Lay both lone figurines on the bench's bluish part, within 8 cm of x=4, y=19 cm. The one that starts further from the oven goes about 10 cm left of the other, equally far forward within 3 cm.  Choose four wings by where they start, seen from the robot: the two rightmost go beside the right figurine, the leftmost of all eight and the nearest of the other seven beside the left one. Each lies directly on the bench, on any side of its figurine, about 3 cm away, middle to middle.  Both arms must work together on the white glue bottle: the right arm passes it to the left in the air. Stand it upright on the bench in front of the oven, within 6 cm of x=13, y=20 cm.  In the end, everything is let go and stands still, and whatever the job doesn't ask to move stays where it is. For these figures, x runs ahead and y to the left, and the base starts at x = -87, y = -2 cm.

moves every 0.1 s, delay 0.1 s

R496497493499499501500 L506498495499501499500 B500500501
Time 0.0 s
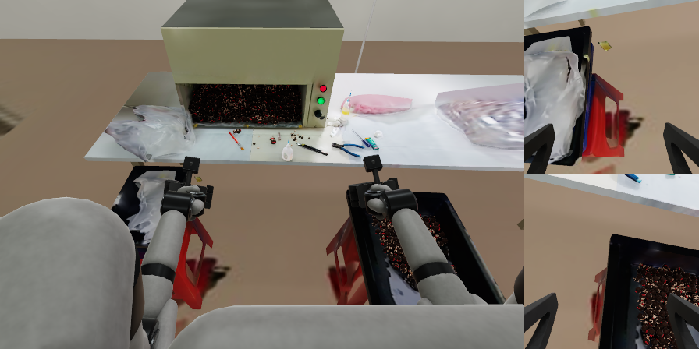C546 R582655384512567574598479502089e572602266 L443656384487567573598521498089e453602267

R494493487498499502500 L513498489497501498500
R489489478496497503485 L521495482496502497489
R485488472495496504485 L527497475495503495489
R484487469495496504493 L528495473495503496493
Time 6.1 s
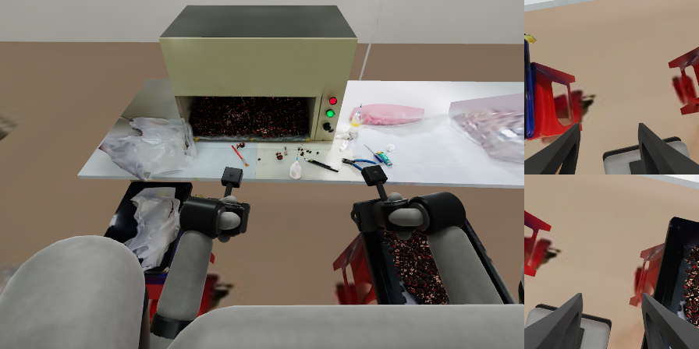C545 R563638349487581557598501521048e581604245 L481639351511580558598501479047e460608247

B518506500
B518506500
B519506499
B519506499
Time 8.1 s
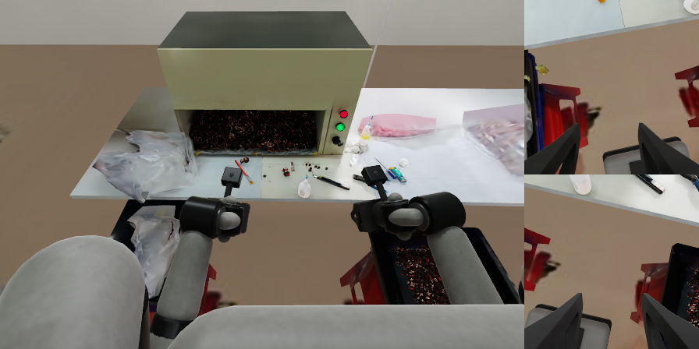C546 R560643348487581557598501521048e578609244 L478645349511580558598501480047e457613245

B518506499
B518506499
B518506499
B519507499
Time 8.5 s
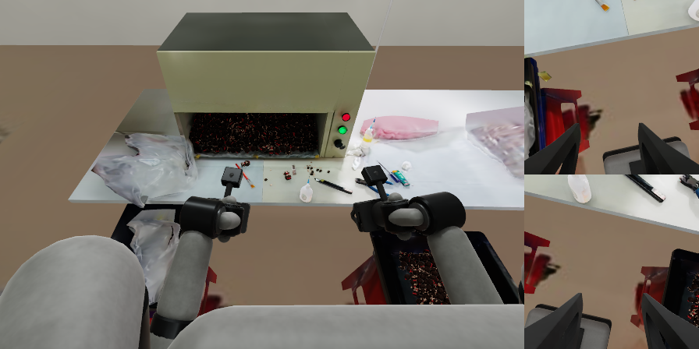C546 R561637346487581557598501522048e580604242 L479639347511580558598501480047e459608243

B519507499
B519507499
B519506500
B519506500
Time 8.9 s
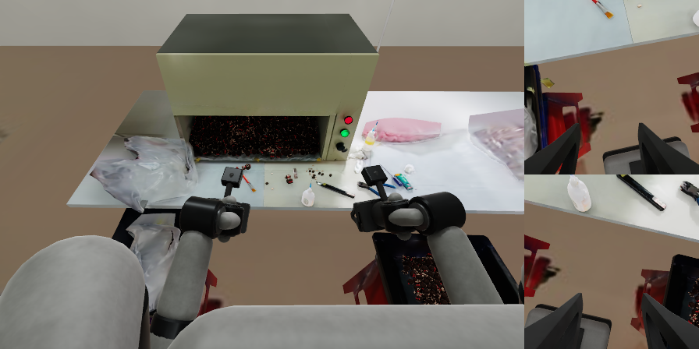C546 R562640349487581557598501521048e581606245 L480641350511580558598501480047e460610246

B518506499
B518506499
B518507499
B519507499
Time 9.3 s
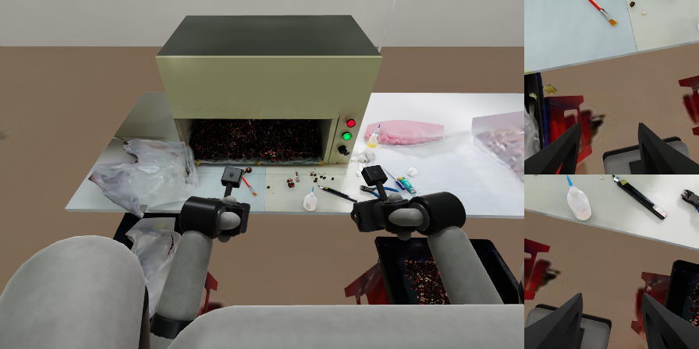C546 R562641347487581556598501522048e581607243 L480642348511580558598501480047e460611244

B519507499
B519506500
B519506500
B518506499
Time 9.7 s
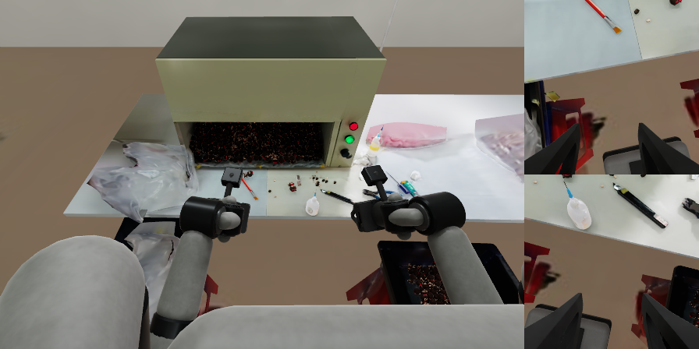C546 R565642348488581557598501520048e583608243 L483643350511580558598501479047e462612246

B518506499
B518506499
B519506499
B519507499
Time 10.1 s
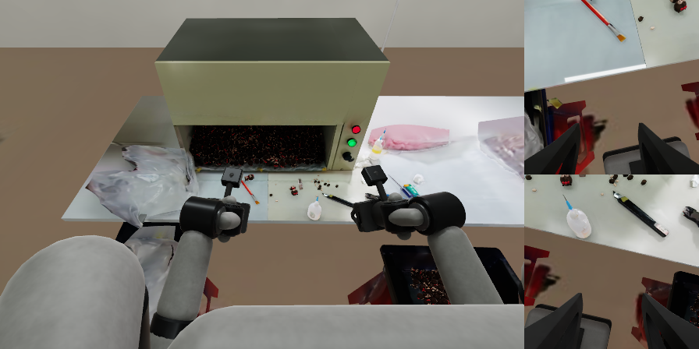C546 R566641347487581556598501522048e585607243 L484642348511580559598501480047e464611244

B519507499
B519507499
B519506499
B518506499
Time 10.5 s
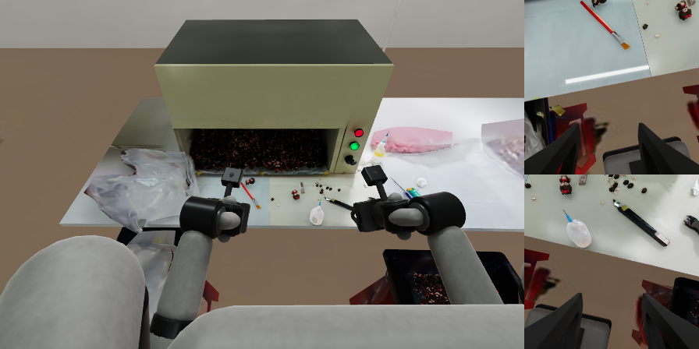C546 R563639350487581557598501521048e581605246 L481641351511580558598501480047e460609247

B518506499
B518506499
B518506500
B519507500
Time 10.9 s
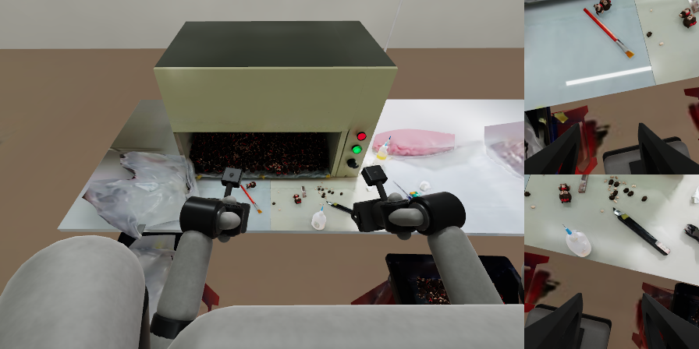C546 R560642350487581557598501521048e578608246 L478643351511580558598501480047e457612247

B519507499
B519507499
B519506499
B519506499
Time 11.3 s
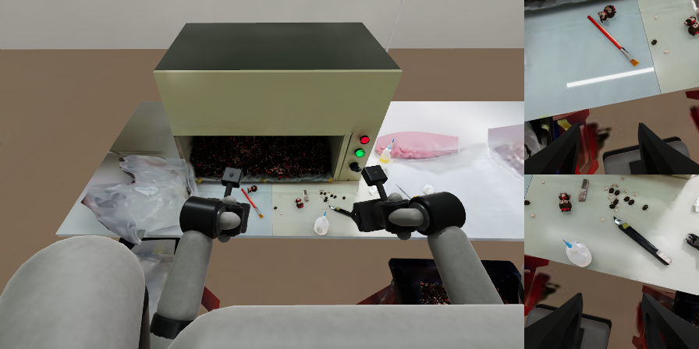C547 R560643344487581556598501522048e579609241 L478645345511580558598501480047e458613241

B518506499
B518506499
B518507499
B518506500
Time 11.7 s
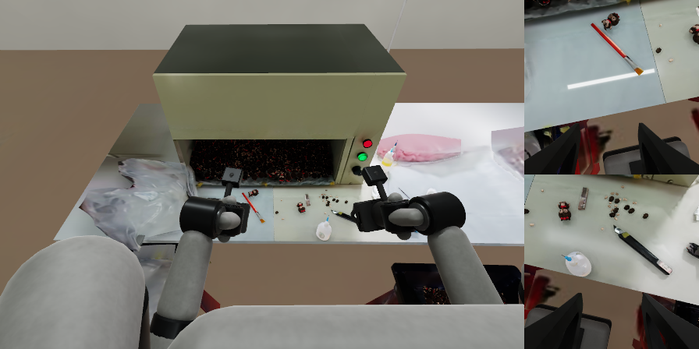C547 R558640345487581557598501522048e577606241 L476641346511580558598501480047e456610242

B519507500
B519506499
B519506499
B519506499
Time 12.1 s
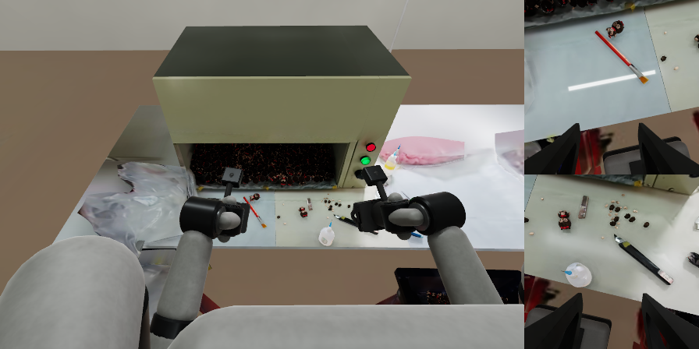C546 R565641348487581556598501522048e584607244 L483642349511580559598501481047e463611245

B519507499
B518507499
B518507499
B514505500
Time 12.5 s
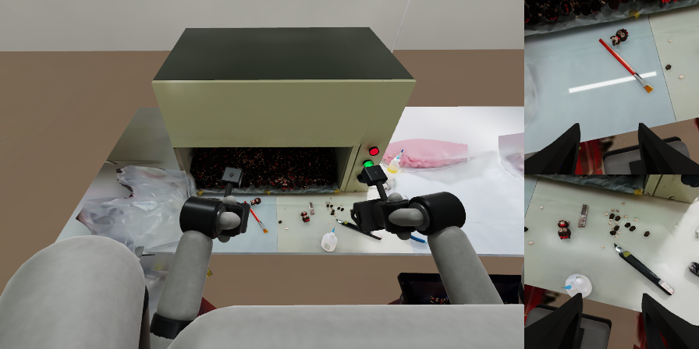C546 R563641348487581557598501521048e582607244 L482643349511580558598501480047e461611245

B509503500
B505502500
hold
hold
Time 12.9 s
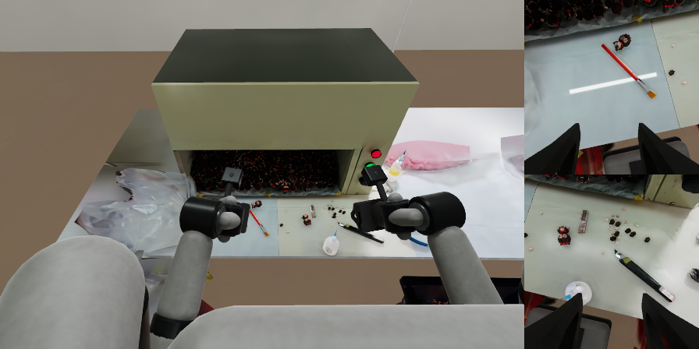C546 R560639347487581556598501522048e580606243 L479641347510580559598501481047e458610243

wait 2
L501504505500502500500
L503507509500504500500
L508515519500507500500
L513519525501510499500
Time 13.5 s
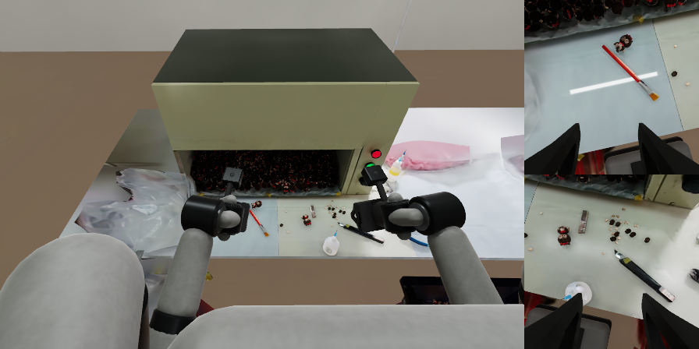C546 R560639346487581556598501522048e580606243 L479643350511581558598502479047e457609245

L509516521501509499500
L507515522501508500500
L511519525500510500500
L512521528500511500500
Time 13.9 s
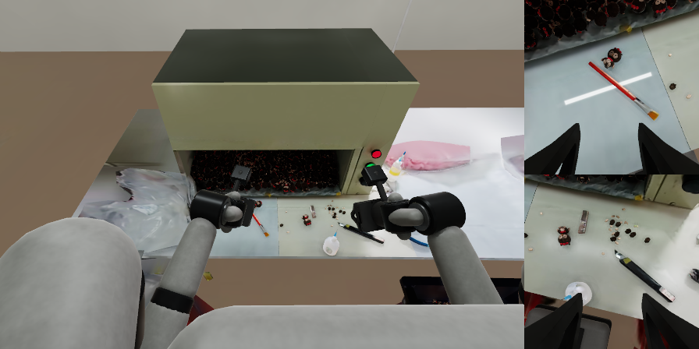C546 R560639346487581556598501522048e580606243 L484651359520580557594500467047e453606253

L505512522501507500500
L505512522502507500495
L510517524502509500495
L509520524501509501500
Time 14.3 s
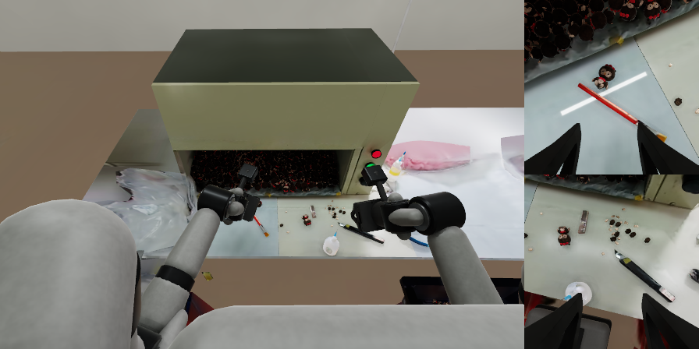C546 R560639346487581556598501522048e580606243 L486658367526580555590500457044e452603263

L509511521501507500500
L508507518501506499500
L507508514501505500500
L507509511500504500500
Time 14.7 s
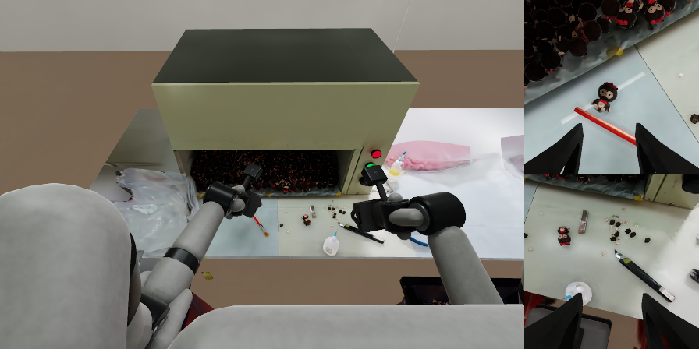C546 R560639346487581556598501522048e580606243 L489664375530579553586501449043e453599271

L508507509500504499500
L506504508501504499500
L504503507501503500500
L503503505
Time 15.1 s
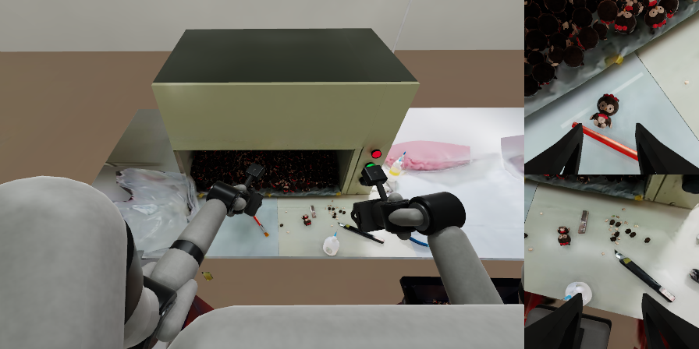C546 R560639346487581556598501522048e580606243 L490667378533579552584501446043e455597275

L504503505
L504504505
L504505504500502500500
L502502503
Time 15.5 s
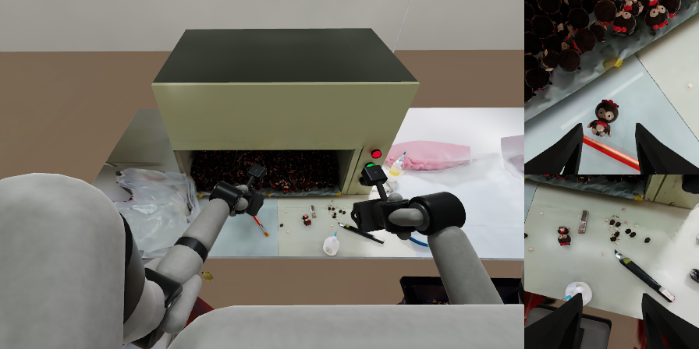C546 R560639346487581556598501522048e580606243 L492669379533579552584501445043e457596277

L500499503
L500498502
hold
hold
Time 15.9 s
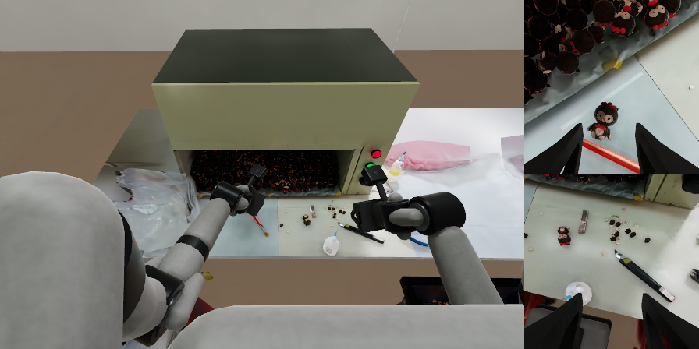C546 R560639346487581556598501522048e580606243 L492669380533579551583501445043e458596278

L501503503
L502506505
L503510507
L505513510
L505513509
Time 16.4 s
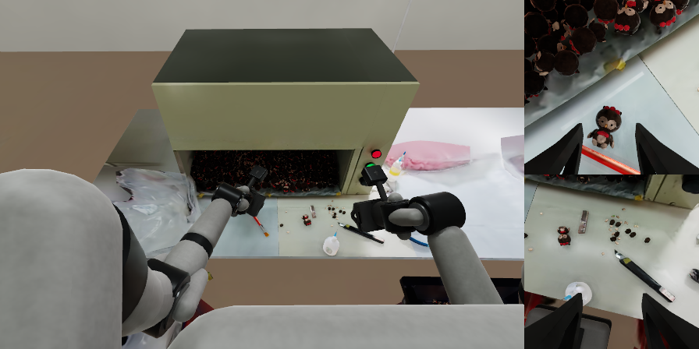C546 R560639347487581556598501522048e580606243 L492673382533579551583501445043e460595281

L507510507
L506505505
L504503503
L502501502500501500495
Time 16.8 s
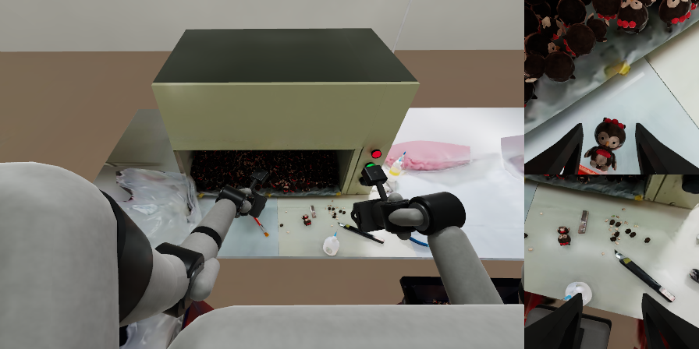C546 R560639347487581556598501522048e580606243 L493677384533579551583501445043e465592285

L501500501500501500495
L501499501500501499490
L501499500500501499490
L500499500500500500490
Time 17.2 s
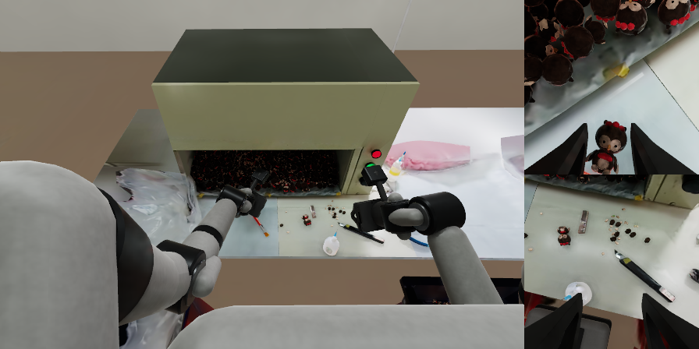C546 R560639347487581556598501522048e580606243 L494677384534579551583501444032e465592286

L499500500500500500490
L500500501500500500490
L500501500500500500490
L499501499500500500495
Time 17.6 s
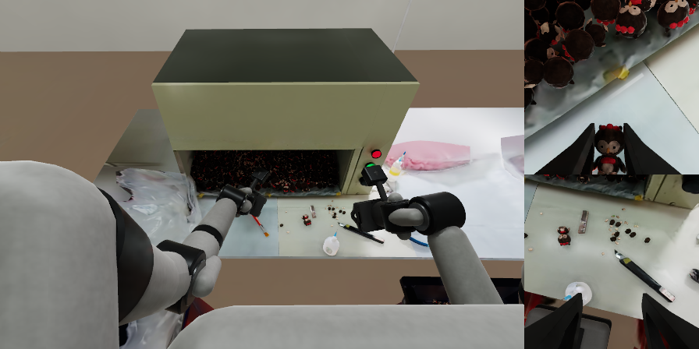C546 R560639347487581556598501522048e580606243 L494677384534579551583501444023e465592286

L499501499500500500495
L498497498500500500495
L498492498500501500505
L495484495
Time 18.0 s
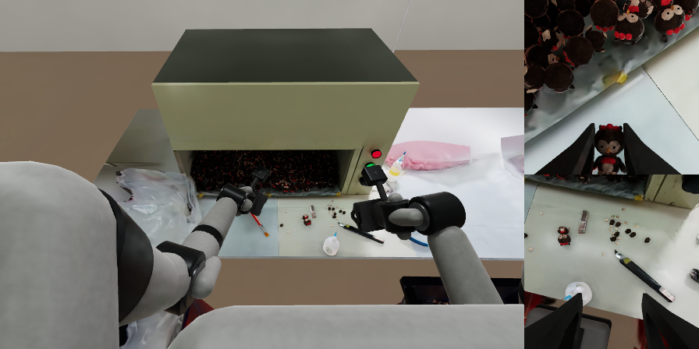C546 R560639347487581556598501522048e580606243 L494675385534578552583501444023e464592285

L491482490
L492485491
L493492492
L497499494
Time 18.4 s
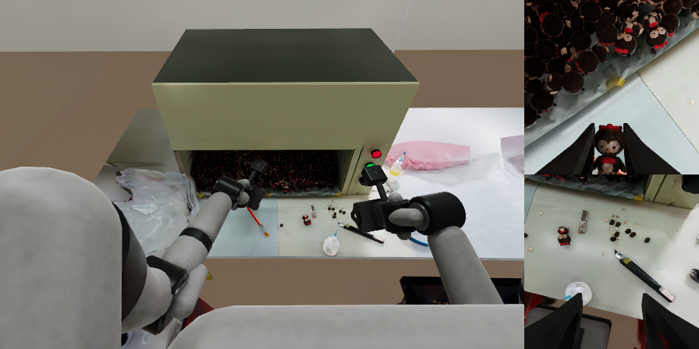C546 R560639347487581556598501522048e580606243 L493667384535578552582501443023e459594281

L499502496
L500503497
L499503497
L499503497
L499502498
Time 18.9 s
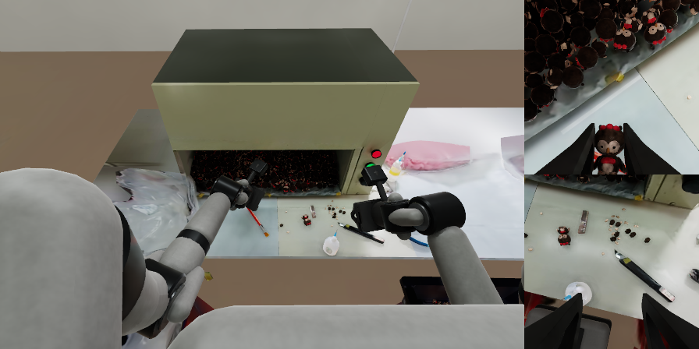C546 R560639347487581556598501522048e580605243 L492667383535578551582501443023e458595280

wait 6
R500502499501498501500 L500500496
R499503498502497501500 L500500491
R499507495503493502500 L502501479
R496512490503490503500 L502501469
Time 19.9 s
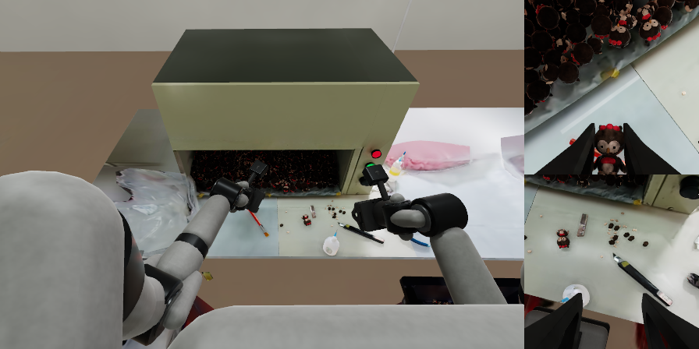C546 R561639347485580558597501525048e582604241 L493666380535578552582501443023e456596277

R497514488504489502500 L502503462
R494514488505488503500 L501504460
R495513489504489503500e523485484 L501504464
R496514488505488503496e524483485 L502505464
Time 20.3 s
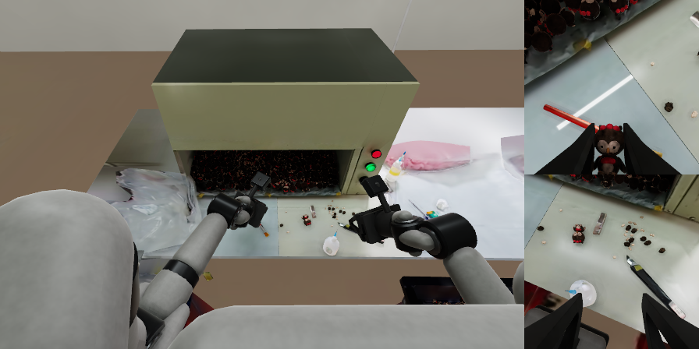C546 R559643344472574561592503539048e589600235 L495666366535578552582501443023e451601265

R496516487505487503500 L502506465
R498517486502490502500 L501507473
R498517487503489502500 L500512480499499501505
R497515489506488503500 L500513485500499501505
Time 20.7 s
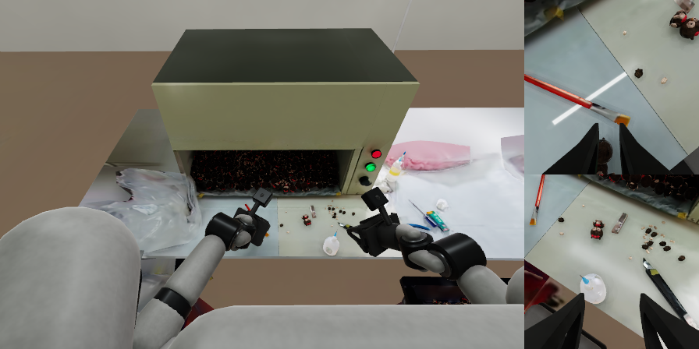C546 R556647341459568561584503554044e596595230 L496668355535579551583500444016e448604255

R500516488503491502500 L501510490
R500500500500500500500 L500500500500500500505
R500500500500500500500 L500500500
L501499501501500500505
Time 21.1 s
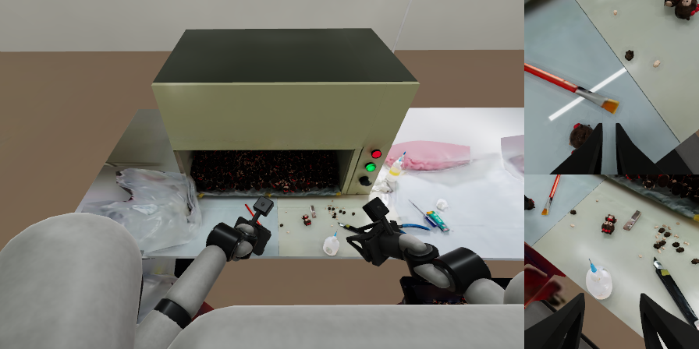C546 R556650339453565560580503560044e598593228 L496671350535579550583499444010e449605252

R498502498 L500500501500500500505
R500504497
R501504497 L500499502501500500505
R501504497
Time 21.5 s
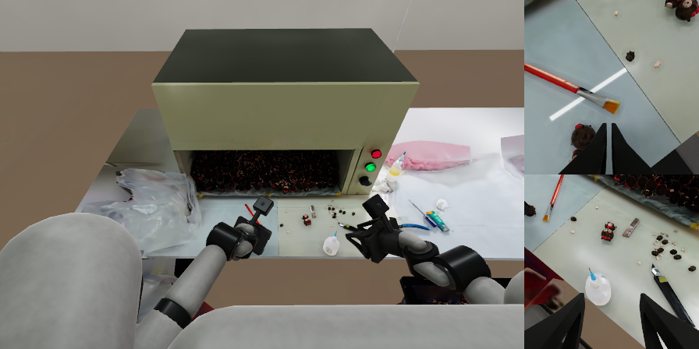C546 R555649339452563560579502561044e598593228 L496671351534579551583500444003e449605253

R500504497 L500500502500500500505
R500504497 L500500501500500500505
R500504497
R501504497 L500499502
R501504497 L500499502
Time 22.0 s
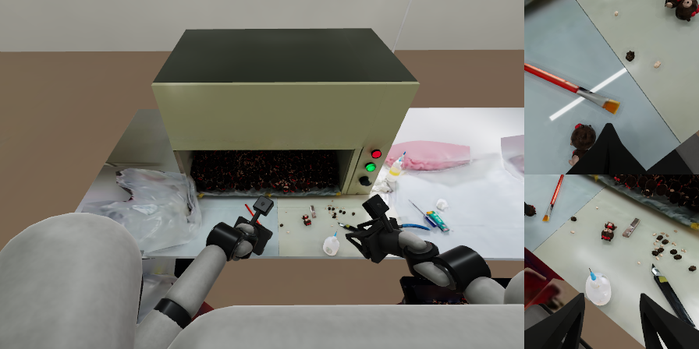C546 R555649339452563560579503561044e598593228 L496671350534579551583500444000e449605253

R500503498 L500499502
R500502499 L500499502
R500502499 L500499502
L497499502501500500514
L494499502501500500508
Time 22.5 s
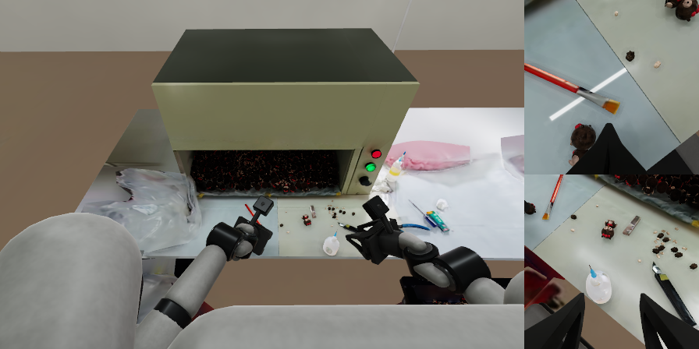C546 R556650339452564560579503561044e598593228 L496671350534579551583500444001e448605252

L491499502501500500531
L488499502500500500525
L490499501500501500517
L493499501
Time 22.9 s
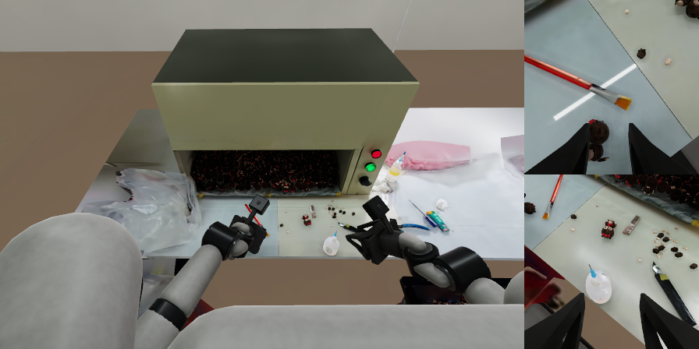C546 R556650339452564560579503561044e598593228 L493670351533579552583501444032e447604252

L495499501
L494498502500500499507
L494498502501500499507
L495499501
